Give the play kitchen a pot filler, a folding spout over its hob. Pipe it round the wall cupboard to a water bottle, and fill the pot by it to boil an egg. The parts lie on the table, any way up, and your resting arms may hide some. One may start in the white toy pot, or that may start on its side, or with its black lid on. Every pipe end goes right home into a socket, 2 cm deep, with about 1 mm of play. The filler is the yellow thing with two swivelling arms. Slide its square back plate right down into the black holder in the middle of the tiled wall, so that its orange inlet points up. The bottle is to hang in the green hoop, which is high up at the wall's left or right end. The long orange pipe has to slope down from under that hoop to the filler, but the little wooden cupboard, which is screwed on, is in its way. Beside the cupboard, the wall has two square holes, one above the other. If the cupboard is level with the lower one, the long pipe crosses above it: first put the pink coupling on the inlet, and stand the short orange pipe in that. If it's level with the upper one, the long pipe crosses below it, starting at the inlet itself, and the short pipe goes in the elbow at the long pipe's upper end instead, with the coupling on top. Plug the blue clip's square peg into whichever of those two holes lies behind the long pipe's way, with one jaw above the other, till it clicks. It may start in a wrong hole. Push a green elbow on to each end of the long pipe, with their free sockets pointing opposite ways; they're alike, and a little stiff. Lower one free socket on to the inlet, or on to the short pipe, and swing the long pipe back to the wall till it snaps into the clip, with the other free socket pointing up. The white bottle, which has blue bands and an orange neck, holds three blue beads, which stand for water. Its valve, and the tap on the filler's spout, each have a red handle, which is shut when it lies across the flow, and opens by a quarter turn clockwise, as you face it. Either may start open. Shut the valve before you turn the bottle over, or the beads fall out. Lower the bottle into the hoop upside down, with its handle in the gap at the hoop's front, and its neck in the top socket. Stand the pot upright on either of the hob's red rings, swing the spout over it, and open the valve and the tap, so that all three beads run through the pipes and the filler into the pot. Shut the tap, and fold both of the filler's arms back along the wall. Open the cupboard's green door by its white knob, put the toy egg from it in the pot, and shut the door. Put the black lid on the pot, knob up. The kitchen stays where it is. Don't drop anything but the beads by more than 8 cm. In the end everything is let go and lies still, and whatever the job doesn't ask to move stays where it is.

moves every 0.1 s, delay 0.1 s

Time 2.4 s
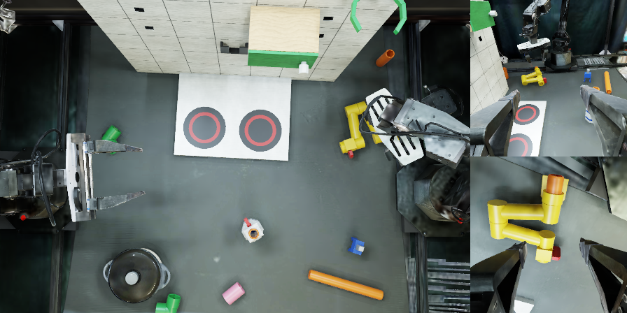C584 R581717279516599503541496409057 L460675258600499508508501400068

R516500510497512498500
R513503508497510498500
R510504506498507499500
R508505505498505499500
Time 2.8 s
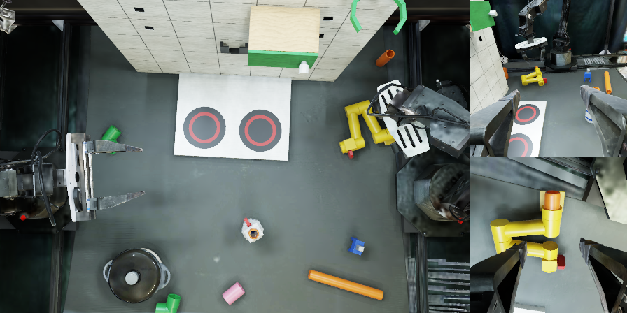C584 R585717282517598499532493406057 L460675258600499508508501400068

R506504503499504499500
R505506502499503499500
R505507501
R505508500
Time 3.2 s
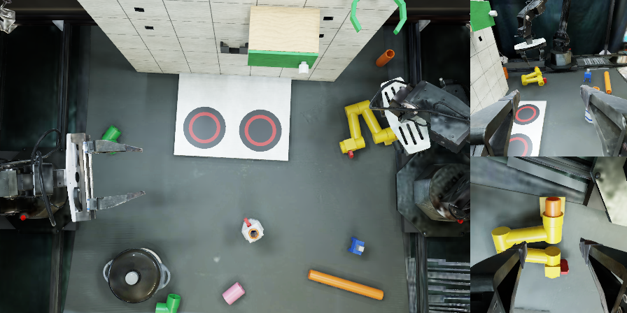C584 R586719282518598498529492405057 L460675258600499508508501400068

R504507500
R504506500
R503504501
R503503500
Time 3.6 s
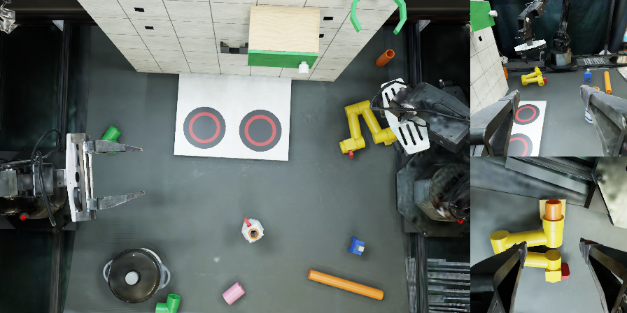C584 R587721282518598497529492405057 L460675258600499508508501400068

R503501501
R502501501
R502501501
R503501500
R502501501
hold
R502501501
R502501501
R502500501
R502500501
R502501501
R502501501
R502501501
R502500501
R502500500
R502501501
hold
R502501501
R502500500
R502500500
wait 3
R503502500
R504504500
R505509499
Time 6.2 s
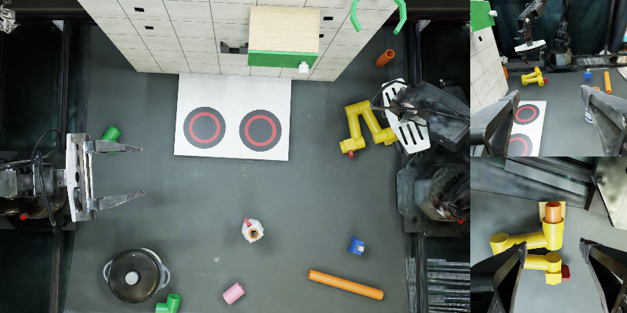C584 R588721282518598497528492404057 L460675258600499508508501400068

R506512499499500501500
R506516498
R505518498
R503516498
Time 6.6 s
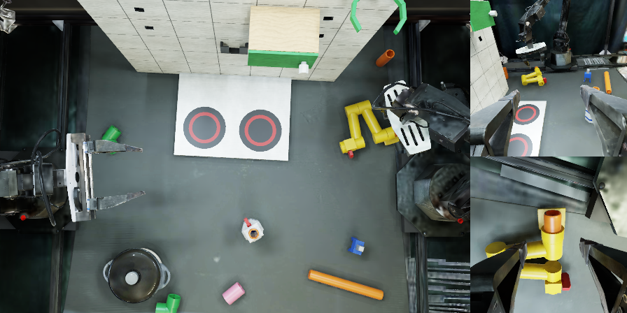C584 R590726282518598496528491404057 L460675258600499508508501400068

R502514499
R502512499
R502510499
R501508499
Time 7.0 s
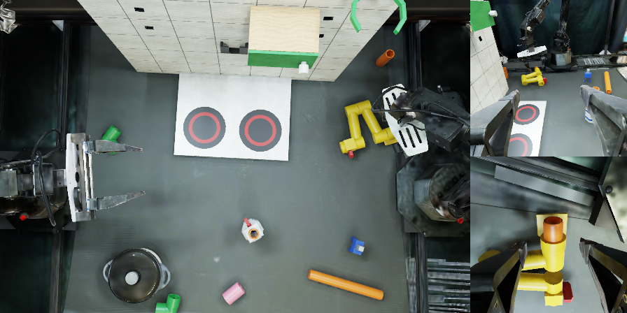C584 R590730282517598496528491404057 L460675258600499508508501400068

R501508499
R502509499
R502507500
R501505499
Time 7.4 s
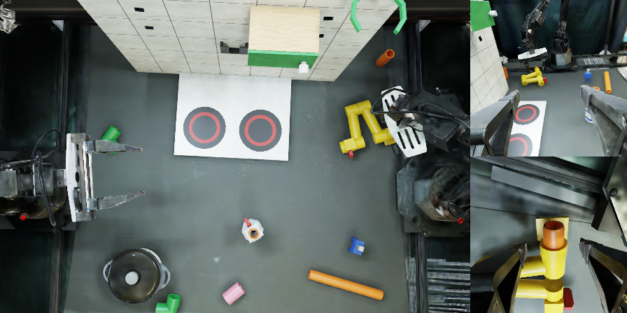C584 R591733281517598496528491404057 L460675258600499508508501400068

R501504499
R500503499
hold
R500501500500501500460
